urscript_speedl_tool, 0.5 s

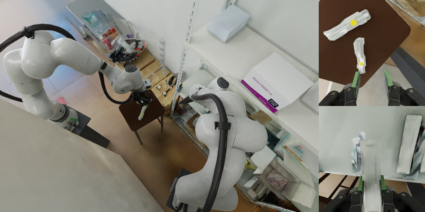R 307 1111 496, -7 98 16, 70 17 -69, 31. L -109 1104 454, 13 97 -22, 93 -19 -31, 48. Camera 1938, 0 93 37, 100 0 0

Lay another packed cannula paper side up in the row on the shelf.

speedl(in_tool([0.052, 0.021, 0.040, -0.17, 0.10, 0.08]), a=5) # right
rq_move(254) # right
speedl(in_tool([-0.005, -0.015, 0.030, 0.18, 0.15, -0.01]), a=5) # left
rq_move(119) # left
